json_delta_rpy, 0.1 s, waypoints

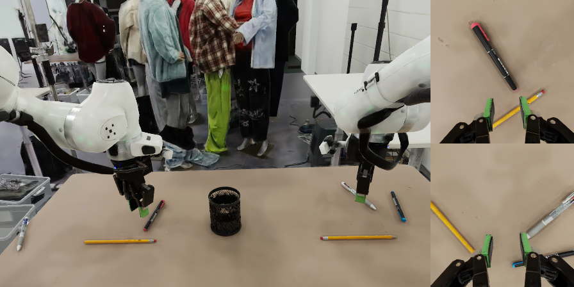R 553 -385 66, 0 1 -100, 89 -45 0, 36. L 510 203 63, 0 -1 -100, -61 -80 0, 35. Camera -140 -56 555, 90 6 -43, 4 -100 -6

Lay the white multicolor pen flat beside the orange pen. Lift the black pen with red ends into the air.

{"right": {"position": {"x": 40.8, "y": -12.8, "z": -3.2}, "rotation": {"roll": -0.2, "pitch": 0.0, "yaw": -13.1}}, "left": {"position": {"x": 13.9, "y": -11.9, "z": -1.3}, "rotation": {"roll": 0.2, "pitch": -0.1, "yaw": 17.1}, "grip": 0.45}}
